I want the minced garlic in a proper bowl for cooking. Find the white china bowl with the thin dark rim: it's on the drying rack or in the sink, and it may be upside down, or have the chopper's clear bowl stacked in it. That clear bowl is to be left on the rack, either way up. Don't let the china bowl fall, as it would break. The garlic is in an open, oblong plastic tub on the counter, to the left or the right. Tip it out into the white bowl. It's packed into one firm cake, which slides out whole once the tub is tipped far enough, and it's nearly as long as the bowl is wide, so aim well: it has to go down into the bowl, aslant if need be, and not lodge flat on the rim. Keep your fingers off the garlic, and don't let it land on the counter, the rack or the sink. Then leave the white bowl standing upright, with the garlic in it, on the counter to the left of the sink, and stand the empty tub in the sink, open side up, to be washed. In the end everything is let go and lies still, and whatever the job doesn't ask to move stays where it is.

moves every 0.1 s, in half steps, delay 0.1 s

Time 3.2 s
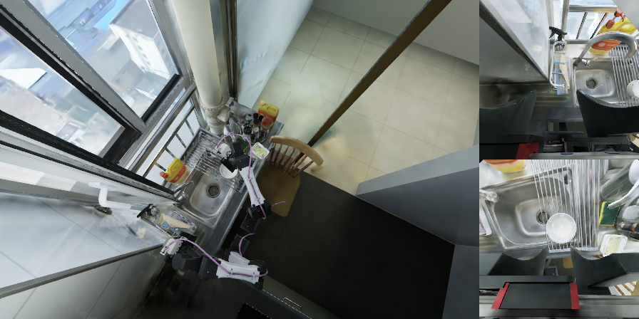C572 R487782339456586524559508580049 L425757233424552540547501588087

R526584562498496511495
R508574535499496509500
R498566520499496509500
R489550507499496506500
R488540505499496506500
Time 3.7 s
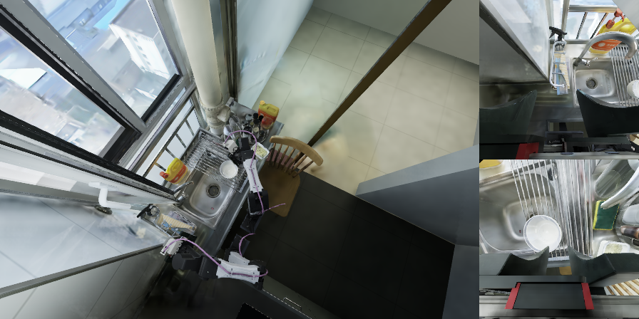C572 R492799350453585524559510580043 L425757233424552540547501588087

R490524501499498506500
R491512499499498506500
R491504499499498506500
R490500501499498506500
R490500501500498504500
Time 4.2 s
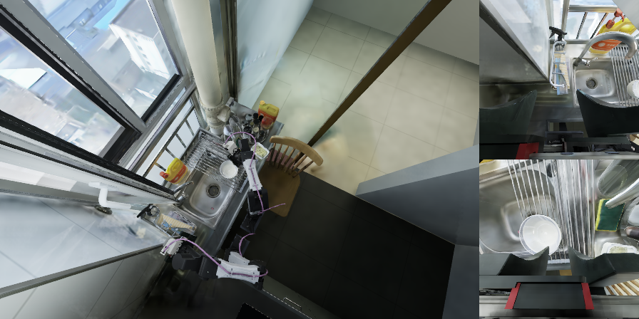C572 R492803350453585523559511580043 L425757233424552540547501588087

R490500501
R492500502
R495500501
hold
hold
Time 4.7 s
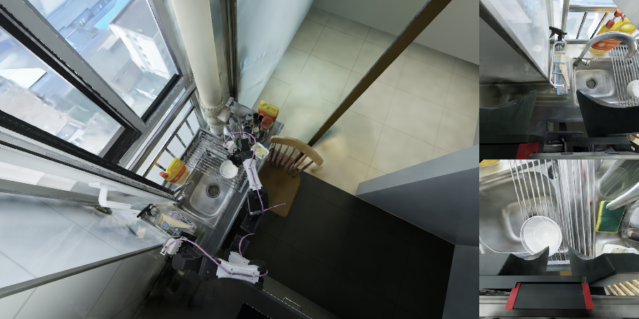C572 R491803350451584523558512580043 L425757233424552540547501588087

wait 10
R499502502499500502500
R496506502
R491518504495500504492
R486530504494500506492
R488542500493500505491
